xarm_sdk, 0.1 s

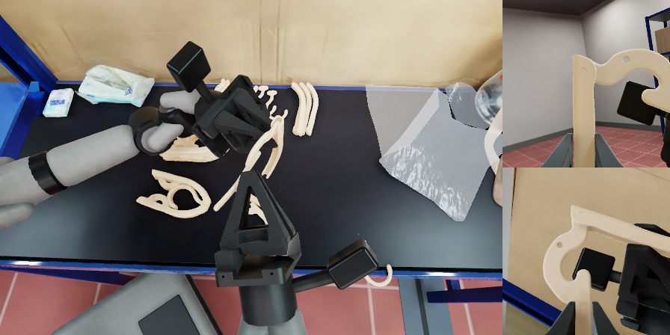R 422 22 252, 40 85 34, 44 15 -89, 9. L 477 60 240, 19 -86 47, -95 -28 -14, 11. Camera 365 -80 550, 21 36 -91, 83 -56 -3
right.set_servo_cartesian([422.4, 21.9, 251.8, -68.8, -17.9, -32.2])
right.set_gripper_position(82)
left.set_servo_cartesian([477.4, 60.1, 240.2, -16.8, -60.8, 121.2])
left.set_gripper_position(108)

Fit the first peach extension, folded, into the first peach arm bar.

right.set_servo_cartesian([430.1, 20.9, 254.0, -68.7, -18.2, -32.8])
right.set_gripper_position(0)
left.set_servo_cartesian([475.8, 57.3, 241.3, -17.9, -60.6, 121.6])
left.set_gripper_position(0)
